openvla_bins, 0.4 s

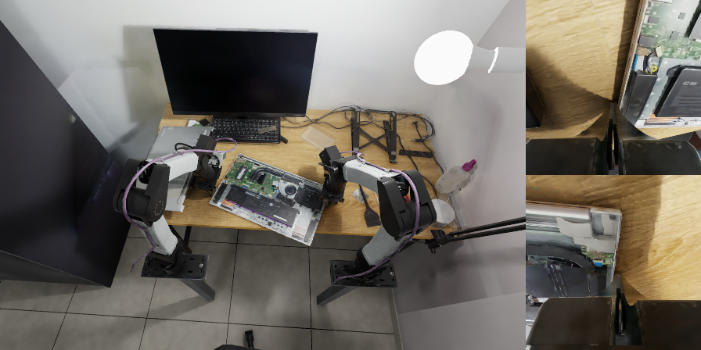R 240 109 1021, 4 41 91, 95 26 -16, 0. L -191 64 1045, 16 35 92, 95 19 -23, 0. Camera 945, 1 -51 -86

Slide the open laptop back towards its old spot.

129 102 144 127 115 105 0 133 137 122 128 114 105 0
